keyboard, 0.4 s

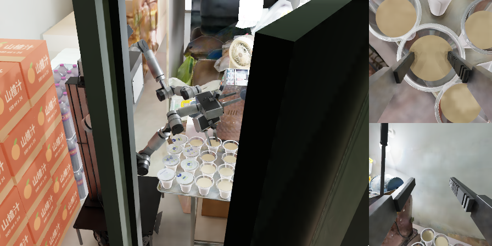R 238 799 1383, 95 -15 27, 28 1 -96, 52. L 162 1178 1537, 29 91 -29, -72 1 -69, 51. Camera 1277, 0 56 83, 100 0 0

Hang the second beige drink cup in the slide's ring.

L> d2 r36 z3
